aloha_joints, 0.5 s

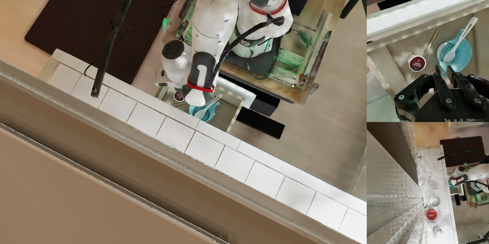R joints -41 8 22 -165 61 168 -58, 286 -115 -88, 10 20 -97, 38 90 23, 22. Camera 707 41 1516, -20 -9 -98, -39 92 0
[-0.719, 0.140, 0.376, -2.872, 1.073, 2.940, -1.011, 0.25]

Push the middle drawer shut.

[-0.900, -0.197, 0.162, -2.932, 0.512, 2.405, -0.919, 0.00]
